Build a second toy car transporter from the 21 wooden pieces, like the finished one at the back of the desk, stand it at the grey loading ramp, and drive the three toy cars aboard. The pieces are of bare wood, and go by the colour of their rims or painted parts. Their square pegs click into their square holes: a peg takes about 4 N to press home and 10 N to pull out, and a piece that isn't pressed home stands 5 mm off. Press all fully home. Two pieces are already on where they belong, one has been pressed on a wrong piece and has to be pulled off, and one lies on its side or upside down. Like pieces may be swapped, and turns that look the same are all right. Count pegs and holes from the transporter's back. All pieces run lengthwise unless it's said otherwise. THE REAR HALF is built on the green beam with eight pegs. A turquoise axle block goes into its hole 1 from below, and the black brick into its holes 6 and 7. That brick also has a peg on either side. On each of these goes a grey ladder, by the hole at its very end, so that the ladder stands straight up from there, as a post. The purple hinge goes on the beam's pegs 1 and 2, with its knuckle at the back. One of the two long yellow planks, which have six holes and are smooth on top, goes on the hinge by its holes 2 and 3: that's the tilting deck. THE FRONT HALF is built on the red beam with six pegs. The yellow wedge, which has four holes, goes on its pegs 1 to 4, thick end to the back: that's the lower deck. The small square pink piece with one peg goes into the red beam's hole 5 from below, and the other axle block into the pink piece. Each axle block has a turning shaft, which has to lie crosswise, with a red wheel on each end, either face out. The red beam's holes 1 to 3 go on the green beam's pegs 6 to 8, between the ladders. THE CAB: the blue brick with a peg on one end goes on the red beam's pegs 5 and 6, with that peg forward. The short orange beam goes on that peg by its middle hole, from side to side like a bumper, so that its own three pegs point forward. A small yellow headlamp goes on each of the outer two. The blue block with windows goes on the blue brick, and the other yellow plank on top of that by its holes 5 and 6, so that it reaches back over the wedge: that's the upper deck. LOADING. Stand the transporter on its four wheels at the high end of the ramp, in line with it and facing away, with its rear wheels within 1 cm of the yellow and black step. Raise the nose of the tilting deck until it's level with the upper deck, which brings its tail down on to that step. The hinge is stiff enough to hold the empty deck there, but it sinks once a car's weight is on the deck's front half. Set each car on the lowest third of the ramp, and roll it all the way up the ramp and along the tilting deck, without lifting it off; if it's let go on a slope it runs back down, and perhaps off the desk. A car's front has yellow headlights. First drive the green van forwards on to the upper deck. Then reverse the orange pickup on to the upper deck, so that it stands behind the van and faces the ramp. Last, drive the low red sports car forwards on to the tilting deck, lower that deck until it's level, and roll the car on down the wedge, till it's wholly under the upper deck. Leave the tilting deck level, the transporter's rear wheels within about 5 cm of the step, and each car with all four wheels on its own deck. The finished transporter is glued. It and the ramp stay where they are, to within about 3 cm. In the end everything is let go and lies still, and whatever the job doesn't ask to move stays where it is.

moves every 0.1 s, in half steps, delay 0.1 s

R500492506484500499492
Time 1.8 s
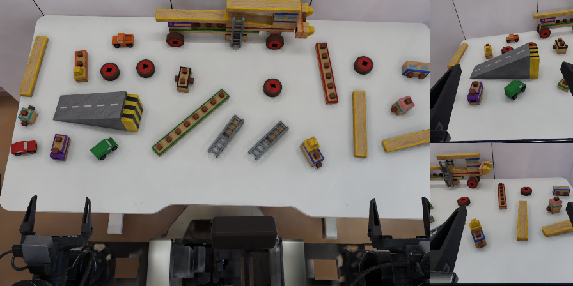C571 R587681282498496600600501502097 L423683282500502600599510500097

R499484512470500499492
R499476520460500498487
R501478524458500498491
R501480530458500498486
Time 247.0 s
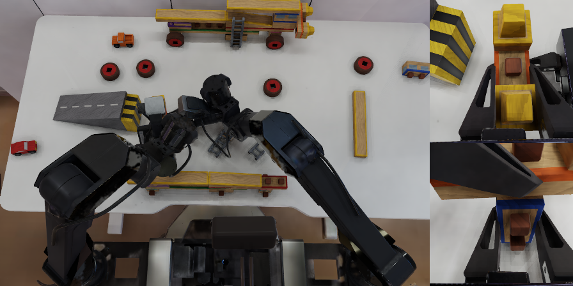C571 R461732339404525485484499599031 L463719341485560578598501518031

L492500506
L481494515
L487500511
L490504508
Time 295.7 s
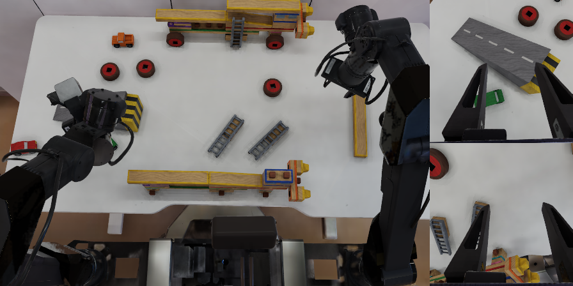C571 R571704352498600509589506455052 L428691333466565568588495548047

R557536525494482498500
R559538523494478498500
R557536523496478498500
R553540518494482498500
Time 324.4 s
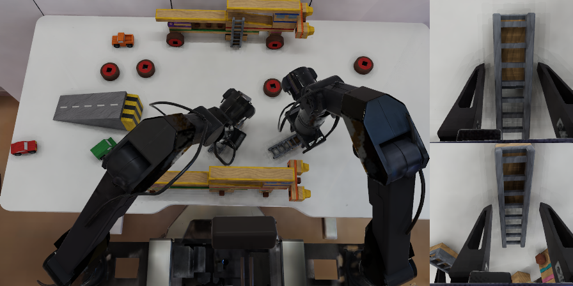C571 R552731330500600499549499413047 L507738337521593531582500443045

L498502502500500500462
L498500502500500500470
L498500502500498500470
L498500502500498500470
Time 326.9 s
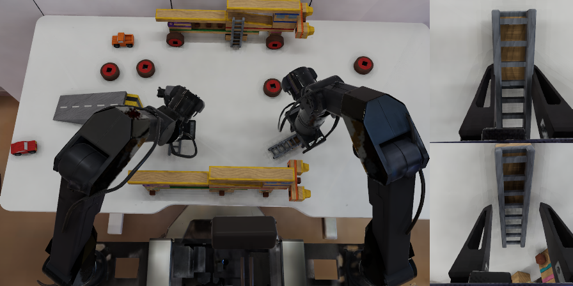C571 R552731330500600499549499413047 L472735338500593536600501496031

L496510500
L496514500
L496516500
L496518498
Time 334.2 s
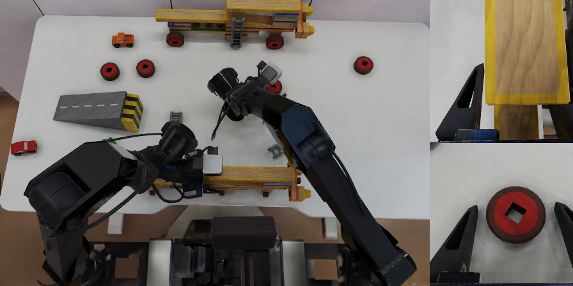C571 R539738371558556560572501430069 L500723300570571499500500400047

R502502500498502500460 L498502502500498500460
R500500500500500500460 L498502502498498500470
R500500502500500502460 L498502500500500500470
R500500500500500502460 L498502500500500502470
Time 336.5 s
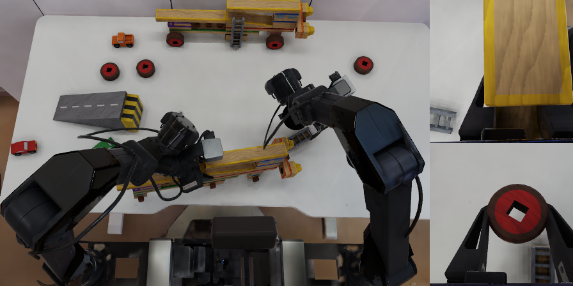C571 R570716348556569546551515416051 L495715304557582509524493403031

R543474472504510508490 L520456537506470500490
R533480479504508506490 L522456539506468500490
R527484485504506504490 L526458537508466498490
R516488491504504504490 L528464537508466498490
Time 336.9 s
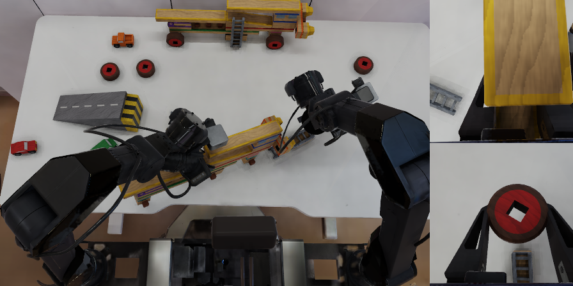C571 R577711342555571544546519413051 L495712310547586520547495412031

R514492493 L530470535508466498490
R510492496 L532474537510466496490
R506494498 L532474539512466497490
R504496500 L534476540512466495490
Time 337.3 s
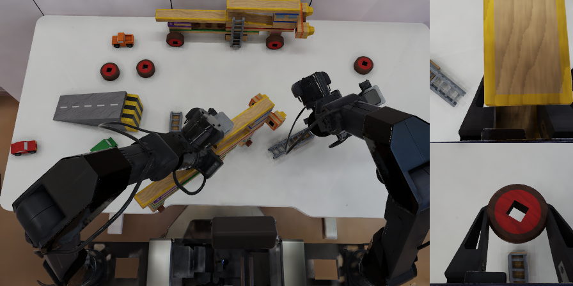C571 R579710341555571544544520413051 L497711315535588533569500428031

R502498502 L534478540512464495490
R502496502 L536482542514464493490
R502496502 L536484544516466493490
L536488546518466491490
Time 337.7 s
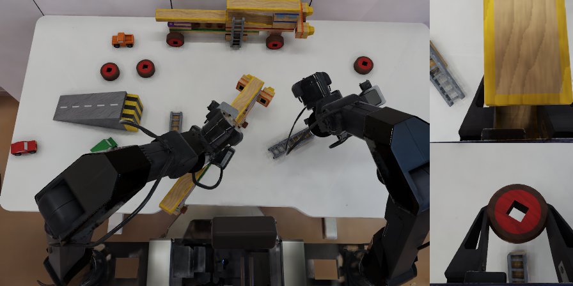C571 R579710341555571544544520413051 L500711322523586545586505449031

L534490546519466489490
L534492550519466489490
L534494554521466487490
L531496557523464487490
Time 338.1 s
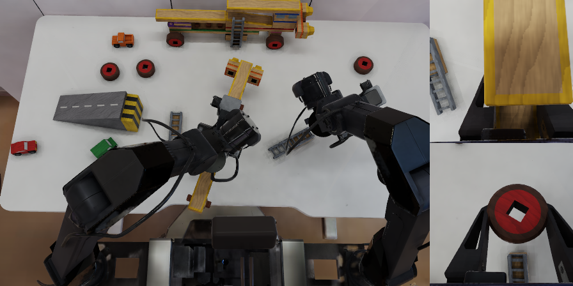C571 R579710341555571544544520412051 L503713329511582557596507472031

L529500559523466487490
L524492541517480489490
L521498531513488489490
L517498531515488489490
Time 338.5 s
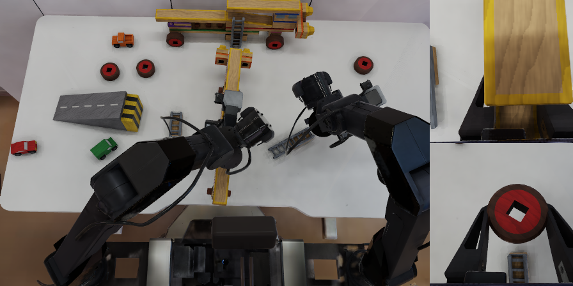C571 R579710341555571544544521412051 L505718336501577564599506491031

L516500535517488489490
L515500529512490491490
L515490523510494490490
L513488519508496492490
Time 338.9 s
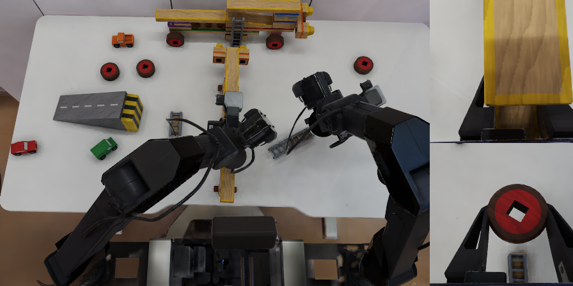C571 R579710341555571544544521412051 L506722339499574567600504497031

L511492515508498492490
L509496512506498492490
L508500510506498494490
L506504508504498494490
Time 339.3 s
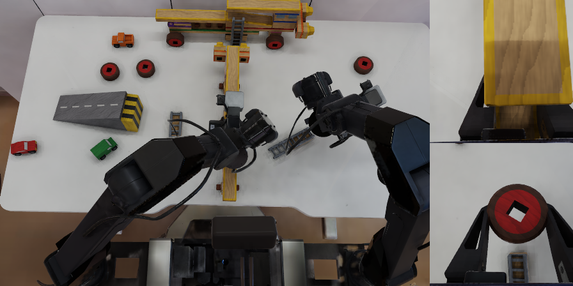C571 R579710341555571544544521412051 L507723340499572569600503498031

L506504506504500494490
L506500506
L504498506
L506498506
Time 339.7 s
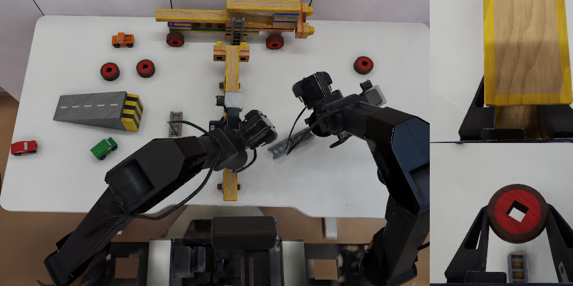C571 R579710341555571544544521412051 L507723341500571570600502499031

L506498506
L506496506
L506496506
L504498504
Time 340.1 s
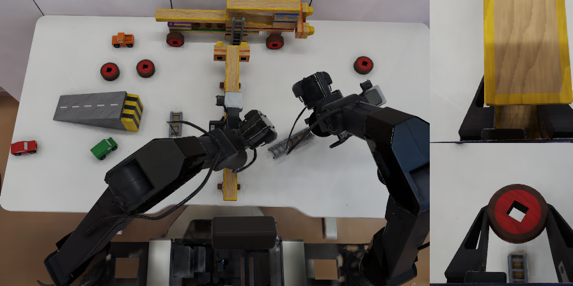C571 R579710341555571544544521412051 L508723341500571570600501498031

hold
hold
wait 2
L500500500500500500517
L500500500500500500517
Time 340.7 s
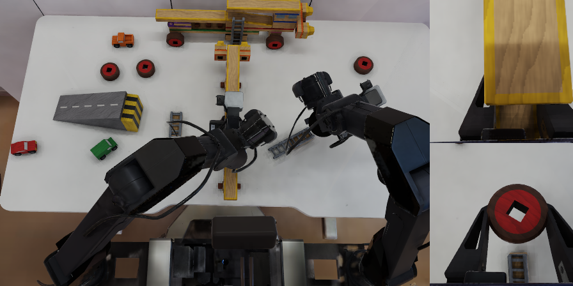C571 R579710341555571544544521412051 L508723341501571570600501498032

L500500500500500500515
L496502496
L496502498
hold
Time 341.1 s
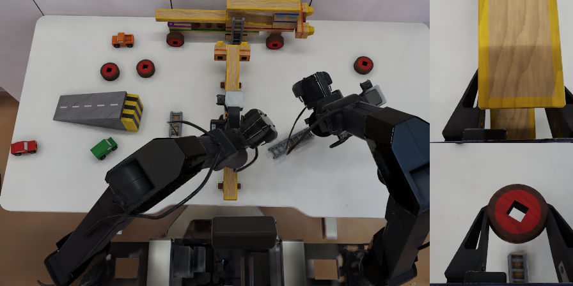C571 R579710341555571544544521412051 L508723342502570571600500498047

hold
L499478476
L498456456
L499432438496508502500
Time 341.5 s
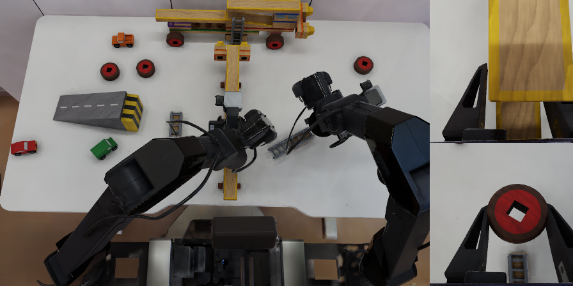C571 R579710341555571544544521412051 L507722340500571570600501500047

L497424428490518502500
L489444441484526503496
L482464457480530505500
L477484469480532503494
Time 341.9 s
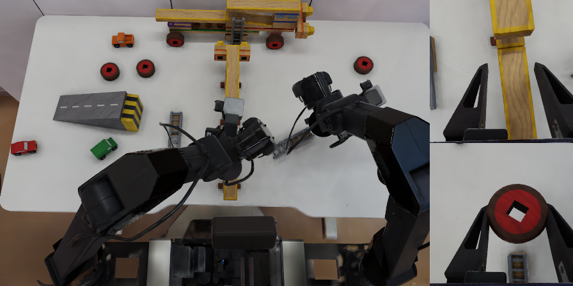C571 R579710341555571544544521412051 L506710328507577563599502486045

L473492477482532503500
L473494479484532499495
L475496477486532497500
L473500477488532495500
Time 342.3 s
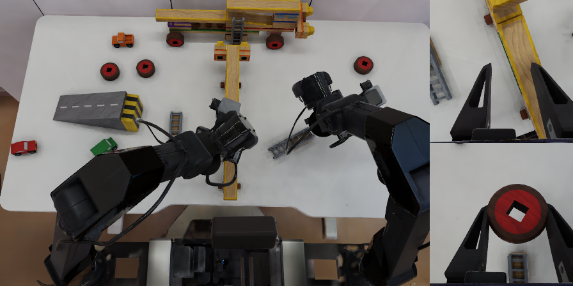C571 R579710341555571544544521412051 L502710323520585549592501462039

L473502477488534495500
L473504479490534494500
L475506479494534492500
L473510477496534490500
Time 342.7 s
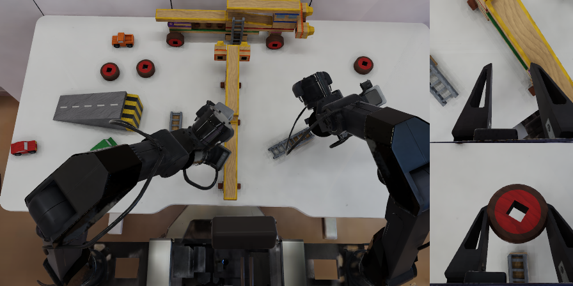C571 R579710341555571544544521412051 L498711318534587535579494439038

L473512477497532488500
L473516477499532486500
L473518477501532486500
L473520477503532484500
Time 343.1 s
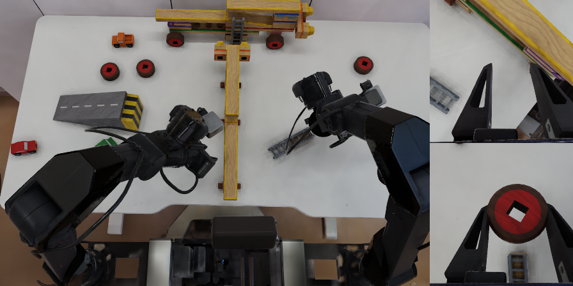C571 R579710341555571544544521412051 L495713313549584523560487421038

L473520477503532484500
L473524477505530482500
L473526479507528482500
L473532479509526480500
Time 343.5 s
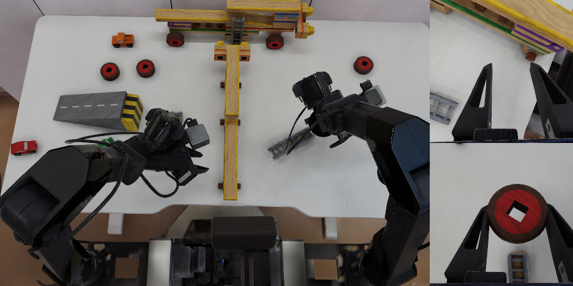C571 R579710341555571544544521412051 L491716309564576513537484409038

L473536477509526480500
L473540475511526480500
L475538475513524481500
L477540477511520482500
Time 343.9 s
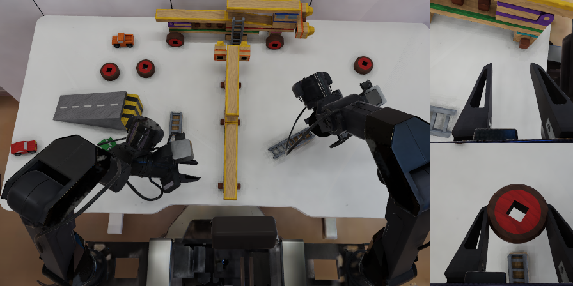C571 R579710341555571544544521412051 L487722305577564505515490402038

L479536481509516486500
L483530485507512488500
L488518489502508492500
L496518492502504496500
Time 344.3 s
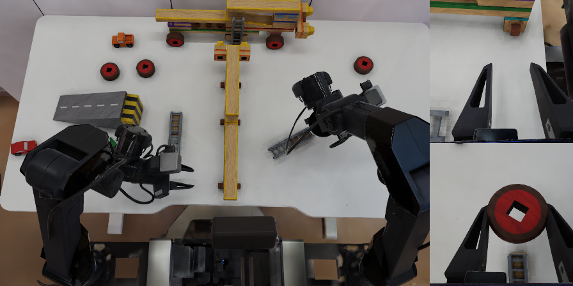C571 R579710341555571544544521412051 L484727302583555500503496400038

L504514494504504494500
L506516490502506494500
L505518488502506496500
L506516490502504496500
